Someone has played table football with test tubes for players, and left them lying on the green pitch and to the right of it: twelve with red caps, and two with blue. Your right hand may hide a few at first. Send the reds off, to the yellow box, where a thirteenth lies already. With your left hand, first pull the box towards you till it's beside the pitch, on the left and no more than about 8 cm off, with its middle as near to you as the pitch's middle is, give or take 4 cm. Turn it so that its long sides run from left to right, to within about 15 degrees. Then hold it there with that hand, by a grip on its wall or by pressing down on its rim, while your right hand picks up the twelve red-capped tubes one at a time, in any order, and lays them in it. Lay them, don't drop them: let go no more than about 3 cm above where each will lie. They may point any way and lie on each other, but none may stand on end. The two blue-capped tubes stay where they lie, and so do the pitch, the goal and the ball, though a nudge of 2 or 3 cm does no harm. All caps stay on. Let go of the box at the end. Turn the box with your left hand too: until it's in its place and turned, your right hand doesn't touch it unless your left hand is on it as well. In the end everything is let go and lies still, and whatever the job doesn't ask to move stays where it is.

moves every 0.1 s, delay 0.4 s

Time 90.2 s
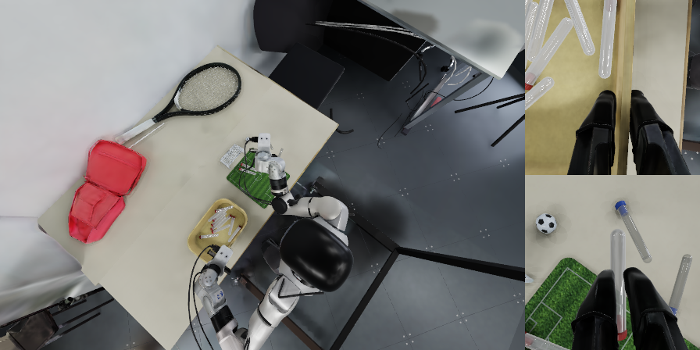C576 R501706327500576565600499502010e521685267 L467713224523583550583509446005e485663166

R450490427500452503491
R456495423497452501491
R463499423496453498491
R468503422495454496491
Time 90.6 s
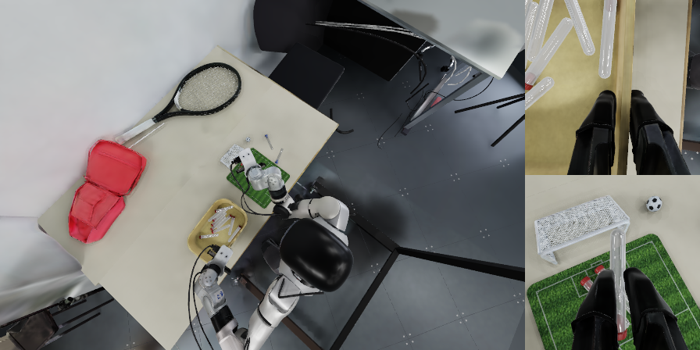C576 R484700313469571564589498546010e522687264 L467713224523583550583509446005e485663166

R473507422495455494491
R479520428494459489491
R483531436496464484491
R488544455498474480491
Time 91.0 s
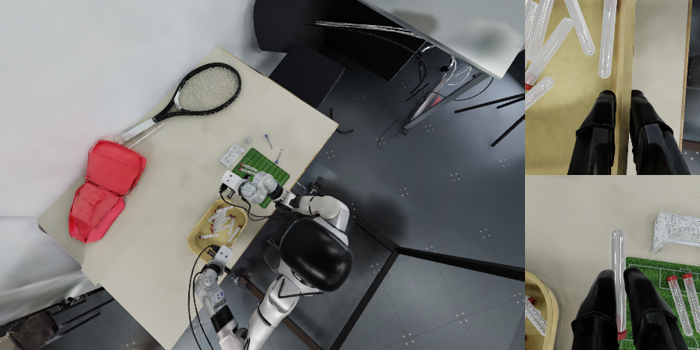C576 R465696286436569534544497590010e523686269 L467713224523583550583509446005e485663166

R492552469499481478491e481465497
R496546485499490482491e484471490
R497537495499495486491
R499523497498499493514
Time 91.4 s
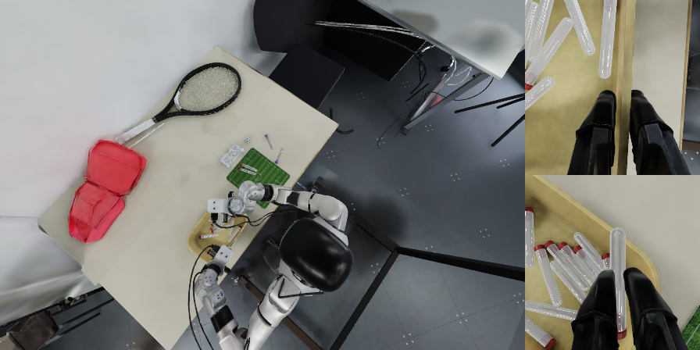C576 R457702261438579498493497600010e518678273 L467713224523583550583509446005e485663166

R499511498498501497514
R499502497496502500511
R499500495496501500500
R498498494495501501500
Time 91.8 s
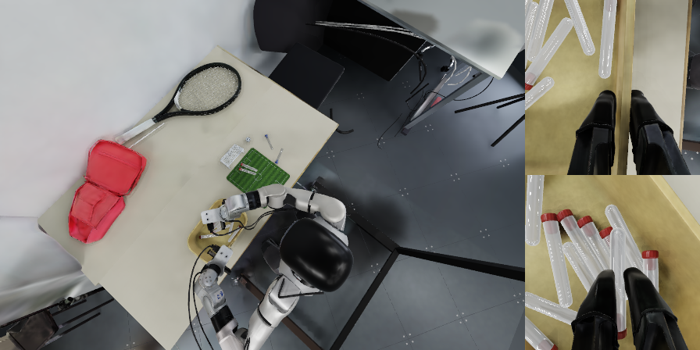C576 R456717255457590492477498597011e513668270 L467713224523583550583509446005e485663166

R498497494496501501500
R498497494495501501500
R498497495496501500500
R499499496
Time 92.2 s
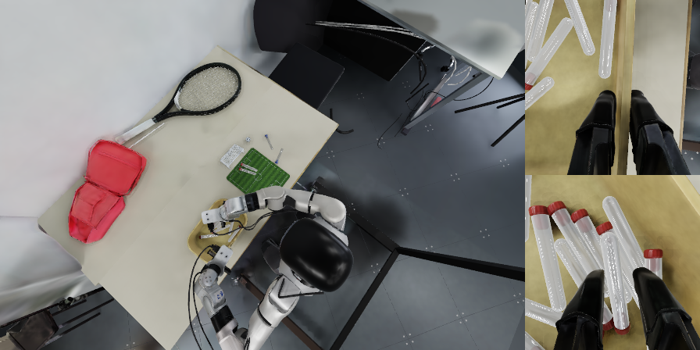C576 R456719256459591493477497597023e512667269 L467713224523583550583509446005e485663166

hold
hold
hold
hold
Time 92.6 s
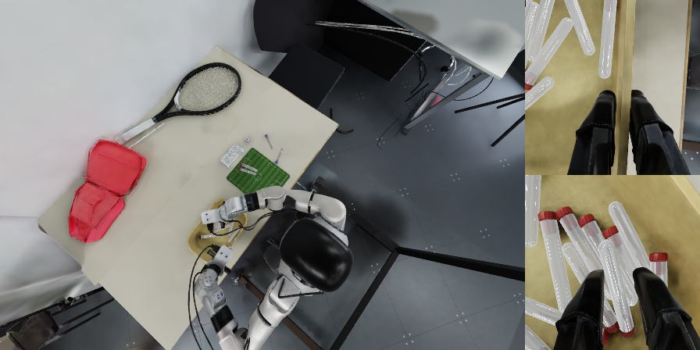C576 R455719254458590490477500597023e512667269 L467713224523583550583509446005e485663166

R501483504499502506500
R502466508498504511500
R508453522496506516500
R511447533496507519500
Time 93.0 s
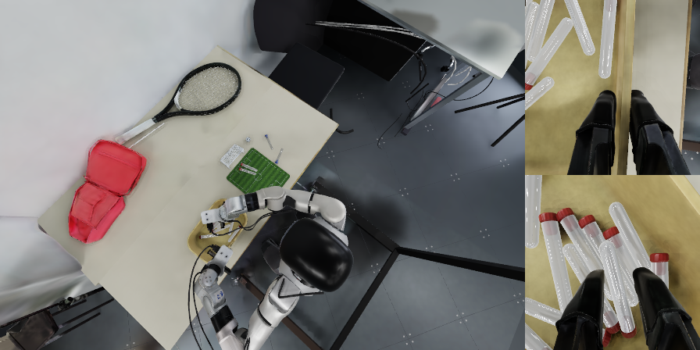C576 R455719254458590490478501598023e513668270 L467713224523583550583509446005e485663166

R517461550497510517509
R520474556497511514509
R525488561499514509510e542505538
R528494558499516508506e544502533
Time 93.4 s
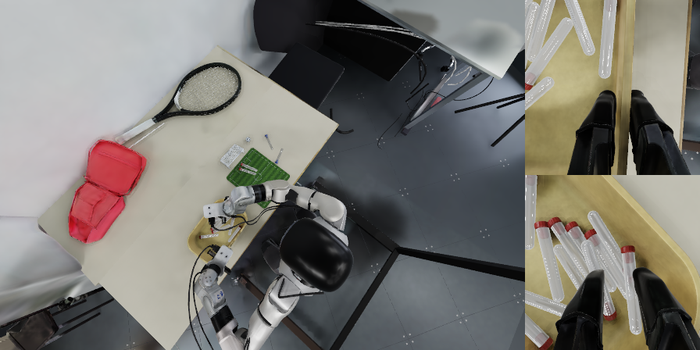C576 R457709261446584493485499599023e518672277 L467713224523583550583509446005e485663166

R529505552498518504506
R529513546497518501500
R525516543498519498500
R524520540498518496500
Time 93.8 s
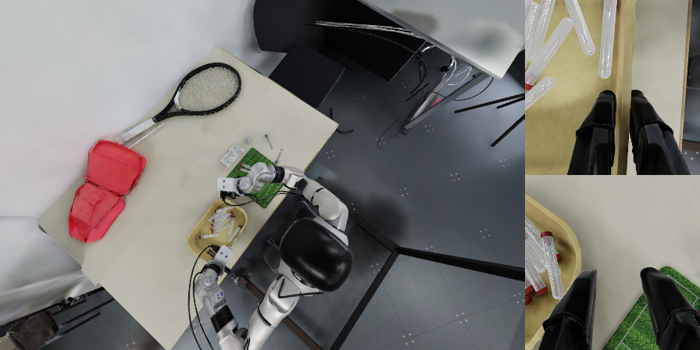C576 R464702281435576502501498600033e529677289 L467713224523583550583509446005e485663166

R517519529498513496500
R514517525499510496500
R507509514499505498500
R505505508499503498500
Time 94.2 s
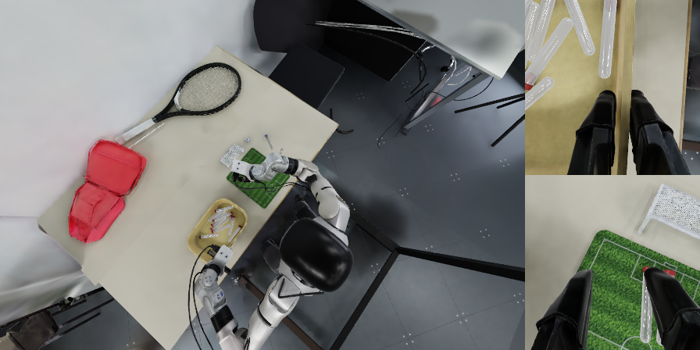C576 R475707299437576516523499597038e543679295 L467713224523583550583509446005e485663166

R504503504
R503501503
R502500502
R502500502
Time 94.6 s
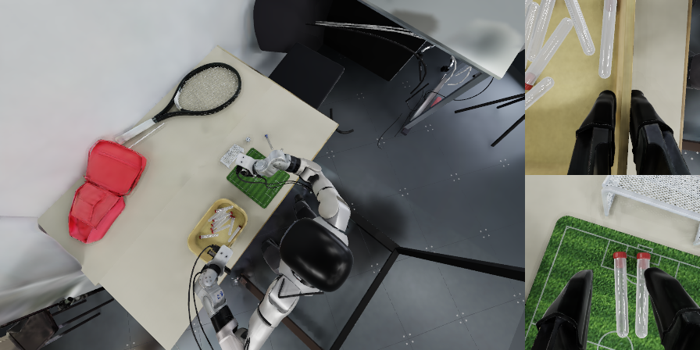C576 R480712307442579521535501594038e546680295 L467713224523583550583509446005e485663166

R502500501
hold
hold
hold
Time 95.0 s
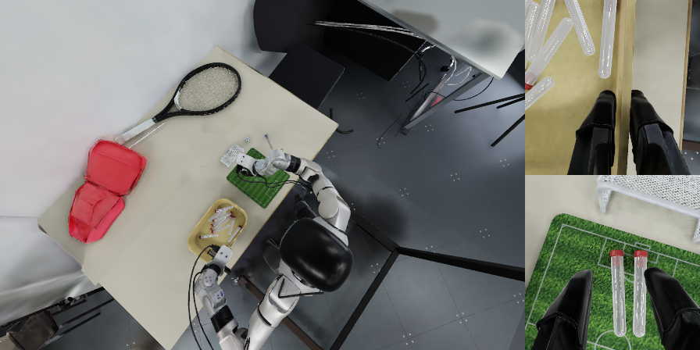C576 R480713307443579521536501593038e546680295 L467713224523583550583509446005e485663166

hold
R497509501499498497485
R494518501498497494485
R494524504499498492491
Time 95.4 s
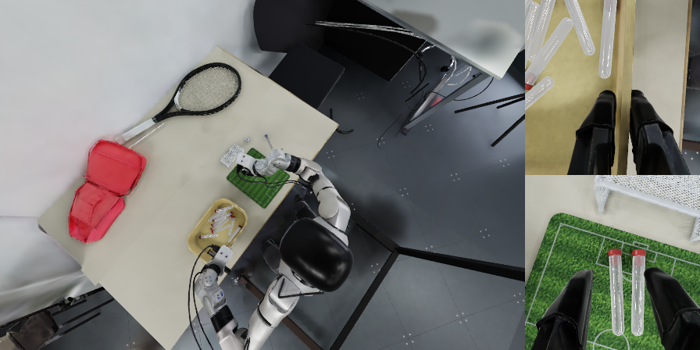C576 R481713308443579522536500593038e546680295 L467713224523583550583509446005e485663166

R494526503499499493500
R496520503499500495500
R497514503500500497500
R498507501501500499491
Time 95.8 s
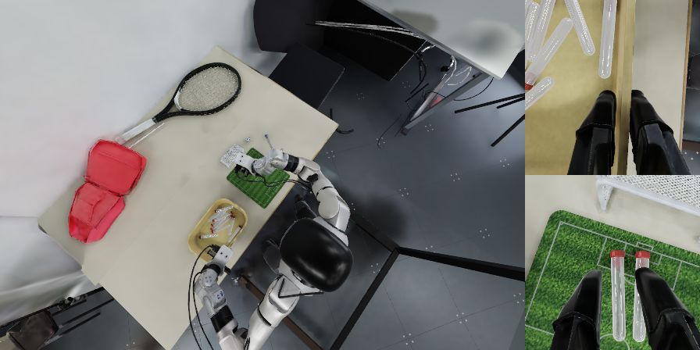C576 R479716308446582518534501594025e544679295 L467713224523583550583509446005e485663166

R498503500501500499492
R498501500501500500480
R499501500501500500484
R499500500501499500491
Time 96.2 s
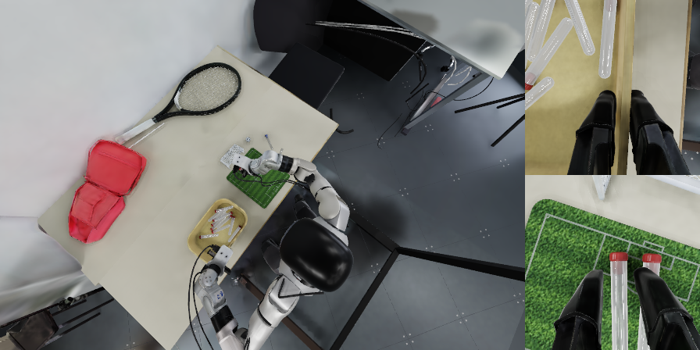C576 R478722308450585517534501594022e541678295 L467713224523583550583509446005e485663166

R499500500501499500491
R500494500501500500491
R501488499501500501491
R502479498501500504491
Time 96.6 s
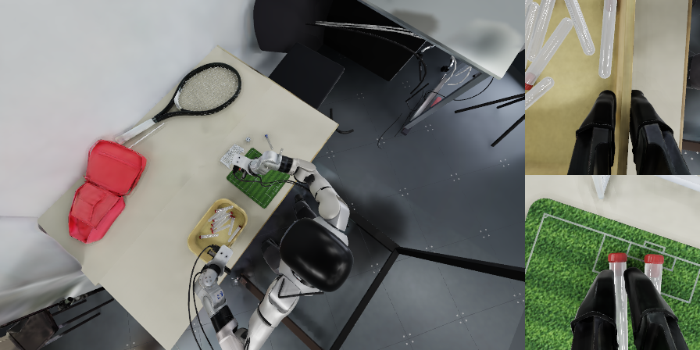C576 R478722308450585517534501594010e541678295 L467713224523583550583509446005e485663166

R503473497501499507491
R504475498501499508491
R502477497501499508491
R500485497500500505491
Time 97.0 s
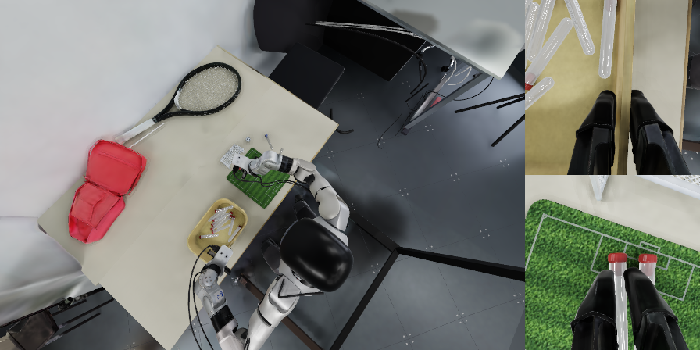C576 R478720309450585519534499594010e541678295 L467713224523583550583509446005e485663166

R500492498
R501497500
R500499499
hold
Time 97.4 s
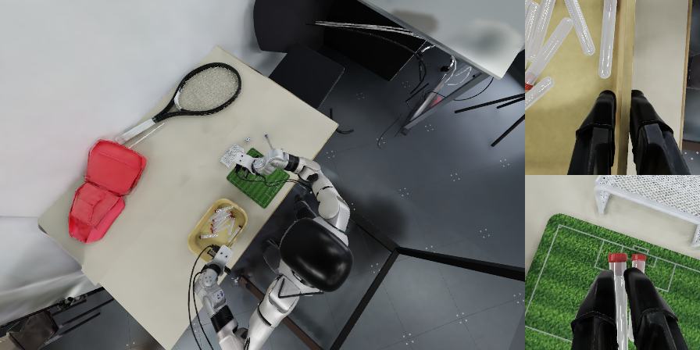C576 R479713308443580520533500594010e545678296 L467713224523583550583509446005e485663166

hold
R492489488499500499491
R483480477499500498491
R471476459498499496491
